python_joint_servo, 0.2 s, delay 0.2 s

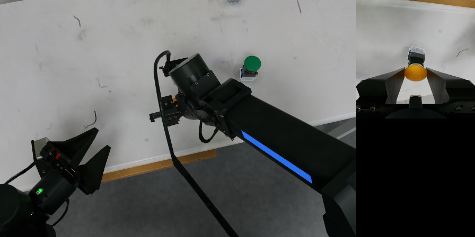R joints 29 121 82 -25 -5 22, 421 -4 95, 34 28 -90, -18 96 24, 41. L joints 11 94 21 62 59 -93, 341 157 202, 65 -75 -9, -24 -9 -97, 70. Camera 172 40 817, 30 -5 -95, -18 -98 0
right.servo_j([0.504, 2.106, 1.429, -0.442, -0.084, 0.378])
right.gripper.move(0.041)
left.servo_j([0.184, 1.647, 0.361, 1.079, 1.025, -1.631])
left.gripper.move(0.070)

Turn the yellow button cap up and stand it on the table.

right.servo_j([0.546, 2.238, 1.643, -0.692, 0.062, 0.380])
right.gripper.move(0.000)
left.gripper.move(0.072)
